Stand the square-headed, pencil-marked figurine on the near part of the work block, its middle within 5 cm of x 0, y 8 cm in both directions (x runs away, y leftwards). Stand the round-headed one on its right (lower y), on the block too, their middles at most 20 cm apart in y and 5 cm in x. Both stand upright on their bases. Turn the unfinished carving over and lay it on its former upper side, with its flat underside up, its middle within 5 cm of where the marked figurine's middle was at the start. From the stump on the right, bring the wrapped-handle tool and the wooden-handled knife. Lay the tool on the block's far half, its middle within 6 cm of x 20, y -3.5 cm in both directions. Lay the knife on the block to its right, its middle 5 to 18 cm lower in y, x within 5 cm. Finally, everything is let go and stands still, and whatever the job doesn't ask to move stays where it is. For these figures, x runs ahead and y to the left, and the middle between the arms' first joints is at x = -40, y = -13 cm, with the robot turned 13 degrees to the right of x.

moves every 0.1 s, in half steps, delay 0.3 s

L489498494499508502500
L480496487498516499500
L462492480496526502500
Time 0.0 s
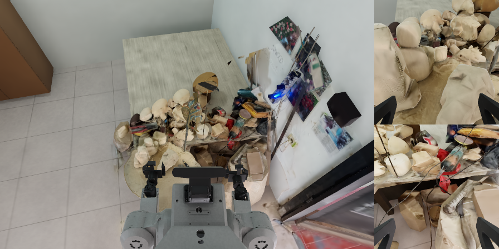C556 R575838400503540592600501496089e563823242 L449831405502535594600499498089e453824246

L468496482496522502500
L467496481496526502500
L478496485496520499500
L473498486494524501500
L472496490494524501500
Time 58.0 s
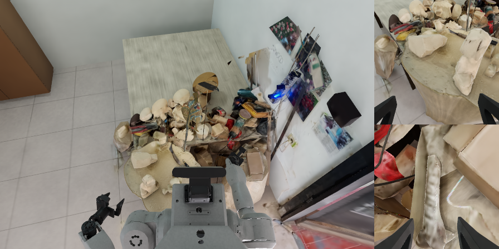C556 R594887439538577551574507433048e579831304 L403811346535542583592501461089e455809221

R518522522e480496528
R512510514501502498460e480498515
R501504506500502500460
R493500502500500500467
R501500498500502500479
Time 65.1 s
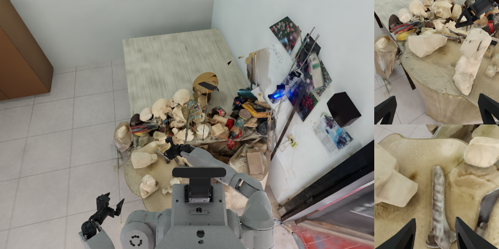C556 R465846431436569532565528570043e587811349 L403811346535542583592501461089e455809221

R568466470516504503500e588472476
R560468476512504502500
R543470494510504500500
R528482494507502501500
R508494491
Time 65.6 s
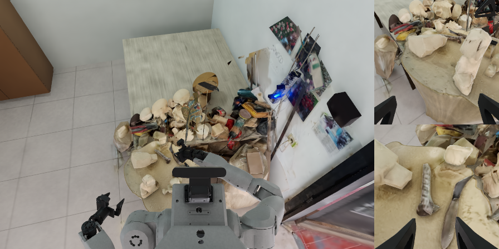C556 R483835425436562546568519570043e607808341 L403811346535542583592501461089e455809221

R502500494e509494502
Re506494505
hold
R500496503
R500496503
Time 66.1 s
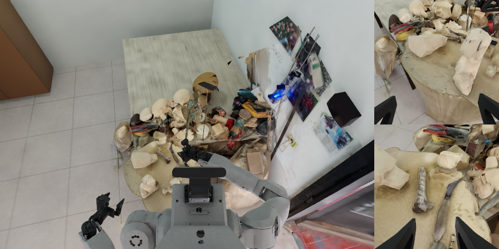C556 R487832424436559549569517570043e613806339 L403811346535542583592501461089e455809221

hold
hold
hold
hold
hold
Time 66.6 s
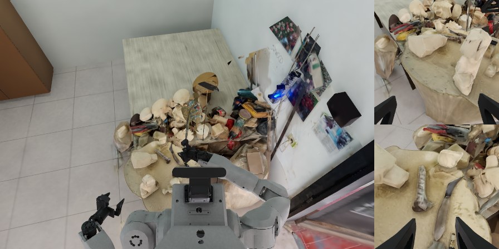C556 R488832424436559549569516570043e614805339 L403811346535542583592501461089e455809221

hold
hold
hold
hold
hold
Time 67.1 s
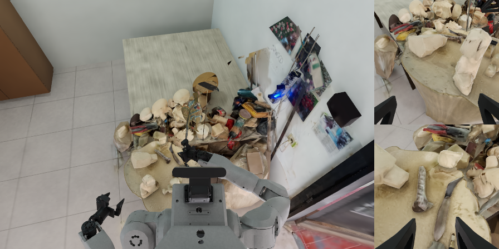C556 R488832424436559549569516570043e614805339 L403811346535542583592501461089e455809221

hold
hold
hold
hold
hold
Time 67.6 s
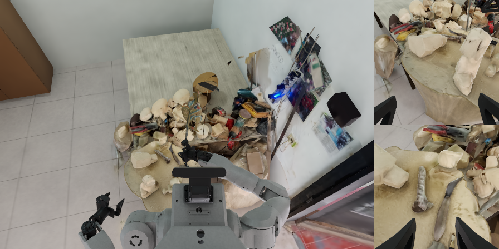C556 R488832424436559549569516570043e614805339 L403811346535542583592501461089e455809221

done
